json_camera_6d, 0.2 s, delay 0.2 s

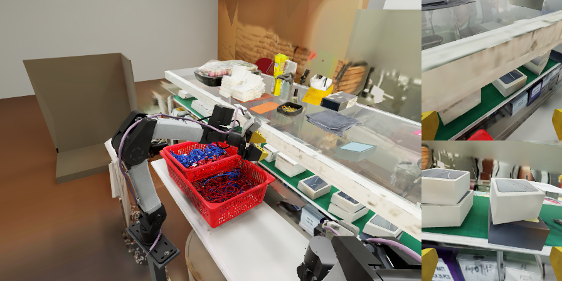R 383 271 636, 84 -27 46, 53 29 -80, 93. L 188 23 833, 96 28 2, -12 47 -87, 93. Camera 579, 0 -87 -49
{"right": {"position": [0.383, 0.271, 0.636], "rotation": [-0.082, -0.916, -0.393, 0.529, 0.294, -0.796], "gripper": 0.093}, "left": {"position": [0.188, 0.023, 0.833], "rotation": [0.255, -0.835, -0.487, -0.119, 0.473, -0.873], "gripper": 0.093}}

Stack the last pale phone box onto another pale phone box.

{"right": {"position": [0.393, 0.259, 0.609], "rotation": [-0.079, -0.861, -0.502, 0.575, 0.372, -0.729], "gripper": 0.093}, "left": {"position": [0.188, 0.023, 0.833], "rotation": [0.254, -0.835, -0.487, -0.121, 0.472, -0.873], "gripper": 0.094}}
